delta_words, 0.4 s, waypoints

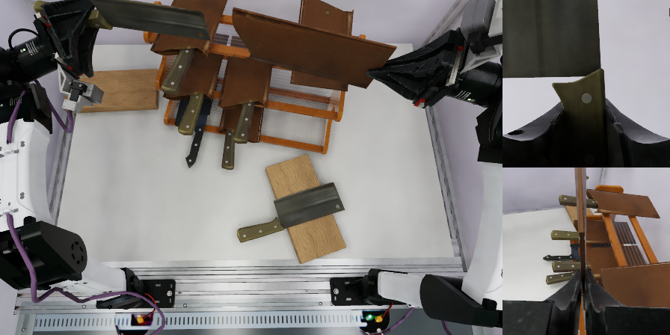R 198 408 292, -94 2 35, 34 -10 93, 4. L -268 440 428, 89 -7 46, -2 98 20, 32. Camera 885, 1 95 31, 100 -1 0

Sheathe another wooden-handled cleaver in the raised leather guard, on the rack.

R down 5 near 1 tipnear 1 ccw 1 close 4 L right 3 down 3 away 6 tipnear 4 tipright 2 close 32
